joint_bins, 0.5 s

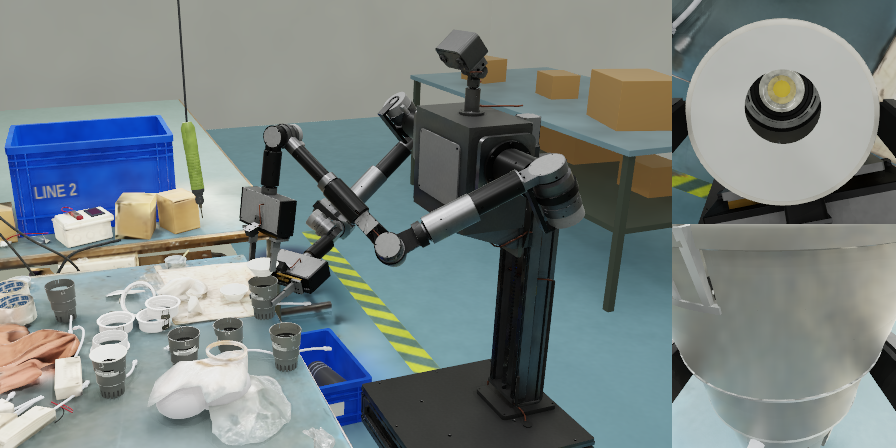R joints 141 -97 -142 -77 2 43 35, 679 150 96, 80 55 -24, 57 -82 -1, 60. L joints -152 -102 132 -74 -28 123 -72, 682 149 191, 15 7 -99, 37 -93 -1, 73. Torso joints 495. Base. Head 8 40. Camera 1060 1722 870, -32 -88 -34, -94 34 0

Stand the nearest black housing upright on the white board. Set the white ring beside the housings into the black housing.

128 128 128 128 128 128 128 150 138 132 131 123 131 122 128 192 128 128 128 128 128 128
